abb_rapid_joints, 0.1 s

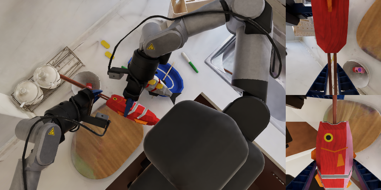R joints -90 -75 84 -115 45 -50 111, 264 -24 407, -24 66 -71, 26 -66 -70, 77. L joints -65 65 -53 -107 -70 -52 29, 388 20 400, 5 -72 -69, -24 66 -71, 17. Camera 141 30 1240, 15 -15 -98, -70 -71 0
T_ROB_R: MoveAbsJ [-89.6,-74.8,83.7,-115.5,44.9,-49.5,110.9], vmax, fine, tool0;
T_ROB_R: g_MoveTo 77.1;
T_ROB_L: MoveAbsJ [-65.0,64.9,-52.9,-106.7,-70.4,-51.8,29.2], vmax, fine, tool0;
T_ROB_L: g_MoveTo 17.1;

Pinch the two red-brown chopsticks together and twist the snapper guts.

T_ROB_R: MoveAbsJ [-81.7,-75.4,80.7,-111.6,36.6,-50.3,98.9], vmax, fine, tool0;
T_ROB_R: g_MoveTo 36.7;
T_ROB_L: MoveAbsJ [-56.8,65.9,-49.3,-107.6,-65.8,-45.8,39.2], vmax, fine, tool0;
T_ROB_L: g_MoveTo 9.8;
